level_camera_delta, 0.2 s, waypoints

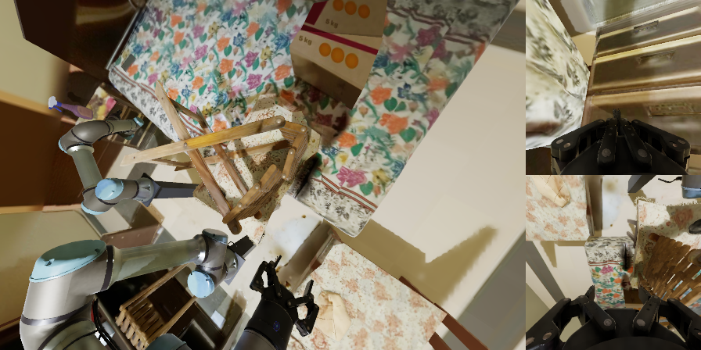R -44 454 -191, 25 88 40, -82 -3 58, 87. L -1638 1051 710, -56 50 66, -76 0 -65, 0. Camera 1458, -27 96 10, 96 27 0

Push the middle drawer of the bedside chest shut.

R500500500500500500501 L502499498500500500500
